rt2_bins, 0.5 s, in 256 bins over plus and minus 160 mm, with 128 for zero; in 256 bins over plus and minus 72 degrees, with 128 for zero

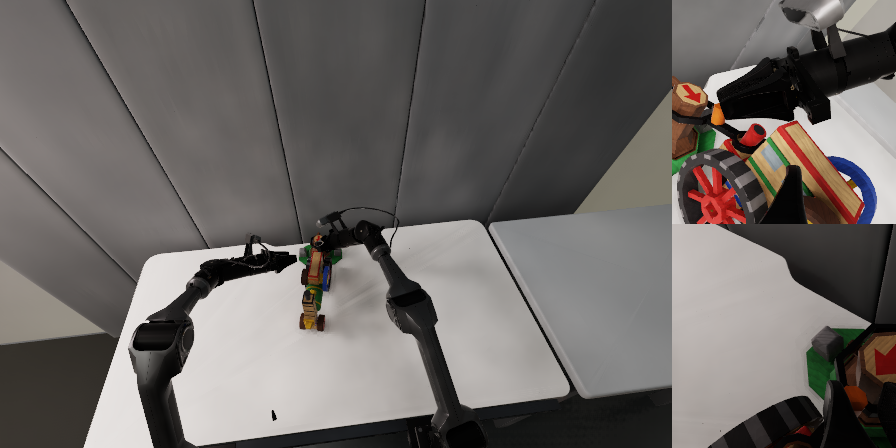R 597 -36 131, 42 63 -65, 63 -72 -29, 23. L 486 60 221, 33 -90 -27, -67 -43 60, 55. Camera -75 -47 1007, 65 -4 -76, -9 -100 -3

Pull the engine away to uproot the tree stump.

0 125 91 150 128 109 133 193 131 109 122 157 133 143 115
